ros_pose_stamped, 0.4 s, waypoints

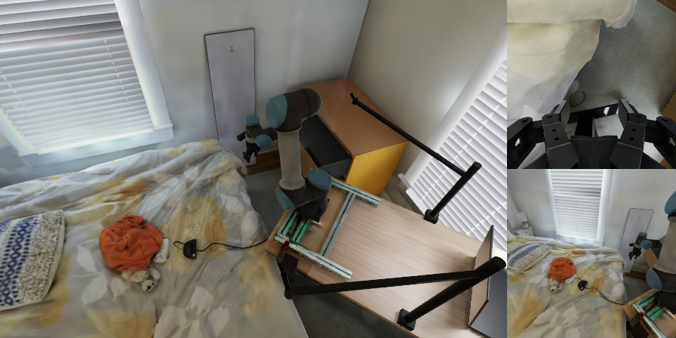R 450 -124 134, 0 1 -100, -20 -98 -1, 57. Camera -177 872 1393, 34 -56 -76, -85 -53 0
pose: {position: {x: 0.4496, y: -0.1242, z: 0.1343}, orientation: {x: -0.995, y: 0.099, z: 0.002, w: 0.007}}
gripper: {position: 0.0569}

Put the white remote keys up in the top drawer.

pose: {position: {x: 0.4811, y: 0.0075, z: 0.1395}, orientation: {x: -0.999, y: 0.032, z: -0.026, w: 0.006}}
gripper: {position: 0.0519}
